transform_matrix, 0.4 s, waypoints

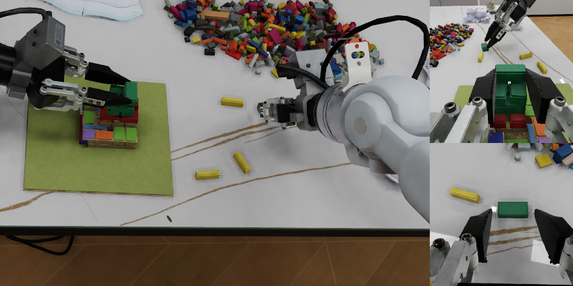R 638 -411 21, 64 9 -76, 14 -99 0, 44. L 618 -181 77, -10 -98 -18, -99 10 0, 31. Camera -15 -13 854, 55 -28 -78, -16 -96 23
right matrix: 0.755 0.141 0.640 0.638 0.106 -0.990 0.092 -0.411 0.647 -0.002 -0.763 0.021; gripper: 0.044
left matrix: -0.023 -0.995 -0.102 0.618 -0.176 0.104 -0.979 -0.181 0.984 -0.004 -0.178 0.077; gripper: 0.031

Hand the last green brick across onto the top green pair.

right matrix: 0.762 0.149 0.631 0.639 0.112 -0.989 0.098 -0.412 0.638 -0.004 -0.770 0.013; gripper: 0.021
left matrix: -0.024 -0.995 -0.100 0.618 -0.177 0.103 -0.979 -0.180 0.984 -0.006 -0.179 0.077; gripper: 0.027
